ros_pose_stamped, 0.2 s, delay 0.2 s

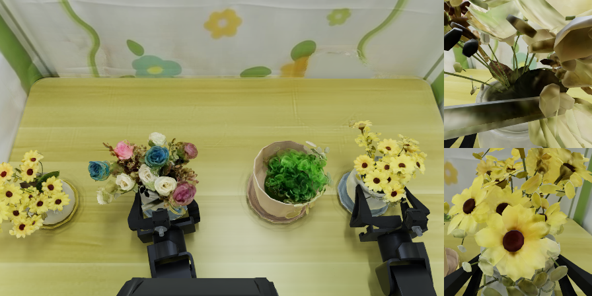R 349 -318 86, 100 5 -1, 5 -100 0, 79. L 354 106 77, 97 22 3, 22 -97 -1, 82. Camera 83 -13 757, 47 0 -88, 0 -100 0
right_pose: {position: {x: 0.3488, y: -0.3181, z: 0.0856}, orientation: {x: -0.710, y: -0.019, z: -0.703, w: 0.019}}
right_gripper: {position: 0.0791}
left_pose: {position: {x: 0.3543, y: 0.1063, z: 0.0771}, orientation: {x: -0.692, y: -0.076, z: -0.713, w: 0.082}}
left_gripper: {position: 0.0819}

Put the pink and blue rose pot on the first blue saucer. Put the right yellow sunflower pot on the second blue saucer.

right_pose: {position: {x: 0.3491, y: -0.3166, z: 0.0689}, orientation: {x: -0.717, y: -0.022, z: -0.696, w: 0.020}}
right_gripper: {position: 0.0439}
left_pose: {position: {x: 0.3471, y: 0.1038, z: 0.0628}, orientation: {x: -0.698, y: -0.075, z: -0.707, w: 0.079}}
left_gripper: {position: 0.0444}
